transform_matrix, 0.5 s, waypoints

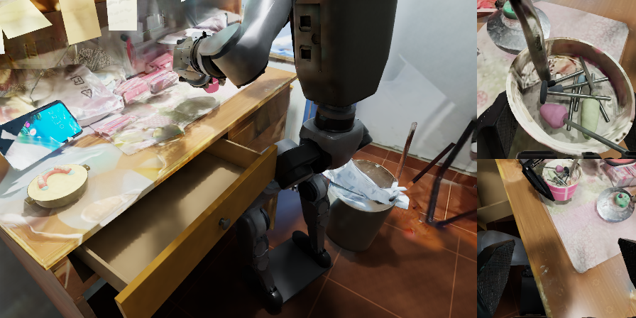R 189 17 271, 3 81 -59, 100 -4 -1, 82. L 201 184 160, 57 -58 -58, -71 -71 1, 68. Camera -422 548 467, 63 -47 -62, -59 -81 0
right matrix: 0.030 0.999 0.028 0.189 0.585 -0.040 0.810 0.017 0.811 -0.008 -0.585 0.271; gripper: 0.082
left matrix: 0.418 -0.709 0.568 0.201 -0.405 -0.706 -0.582 0.184 0.813 0.013 -0.582 0.160; gripper: 0.068

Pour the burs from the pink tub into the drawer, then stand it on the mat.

right matrix: 0.030 0.999 0.029 0.189 0.585 -0.041 0.810 0.017 0.811 -0.007 -0.585 0.271
left matrix: 0.407 -0.710 0.575 0.201 -0.403 -0.704 -0.584 0.183 0.819 0.006 -0.573 0.162; gripper: 0.027
